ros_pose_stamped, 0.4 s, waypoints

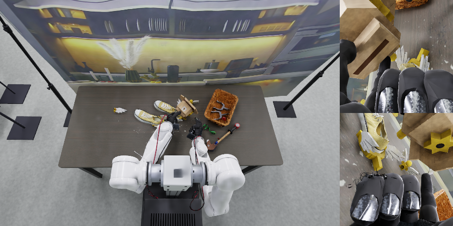R 423 -149 158, 87 17 46, -49 16 86, 56, tips -19 -121 208, -10 -188 202, 2 -128 109, 15 -127 98, 24 -125 89. L 458 -53 175, 65 -74 20, 36 6 -93, 41, tips -22 133 195, -12 179 190, -18 123 105, -6 123 92, 0 126 80. Camera -151 42 1347, 47 -2 -88, 0 -100 2
right_pose: {position: {x: 0.4232, y: -0.1488, z: 0.1583}, orientation: {x: 0.274, y: 0.439, z: 0.585, w: 0.624}}
right_gripper: {position: 0.0560}
right_thumb: {thumb_x: -0.0191, thumb_y: -0.1206, thumb_z: 0.2076}
right_index: {index_x: -0.0097, index_y: -0.1881, index_z: 0.2016}
right_middle: {middle_x: 0.0023, middle_y: -0.1285, middle_z: 0.1094}
right_ring: {ring_x: 0.0151, ring_y: -0.1270, ring_z: 0.0978}
right_little: {little_x: 0.0243, little_y: -0.1251, little_z: 0.0894}
left_pose: {position: {x: 0.4584, y: -0.0526, z: 0.1747}, orientation: {x: -0.128, y: 0.620, z: -0.673, w: 0.382}}
left_gripper: {position: 0.0406}
left_thumb: {thumb_x: -0.0217, thumb_y: 0.1331, thumb_z: 0.1948}
left_index: {index_x: -0.0119, index_y: 0.1792, index_z: 0.1901}
left_middle: {middle_x: -0.0181, middle_y: 0.1227, middle_z: 0.1048}
left_ring: {ring_x: -0.0060, ring_y: 0.1228, ring_z: 0.0924}
left_little: {little_x: -0.0002, little_y: 0.1259, little_z: 0.0801}

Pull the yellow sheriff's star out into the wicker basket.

right_pose: {position: {x: 0.4223, y: -0.1254, z: 0.1532}, orientation: {x: 0.398, y: 0.396, z: 0.600, w: 0.571}}
right_gripper: {position: 0.0581}
right_thumb: {thumb_x: -0.0191, thumb_y: -0.1206, thumb_z: 0.2077}
right_index: {index_x: -0.0090, index_y: -0.1872, index_z: 0.2014}
left_pose: {position: {x: 0.4581, y: -0.0528, z: 0.1745}, orientation: {x: -0.129, y: 0.619, z: -0.674, w: 0.382}}
left_gripper: {position: 0.0000}
left_thumb: {thumb_x: -0.0218, thumb_y: 0.1333, thumb_z: 0.1947}
left_index: {index_x: -0.0122, index_y: 0.1796, index_z: 0.1903}
left_little: {little_x: -0.0003, little_y: 0.1259, little_z: 0.0801}
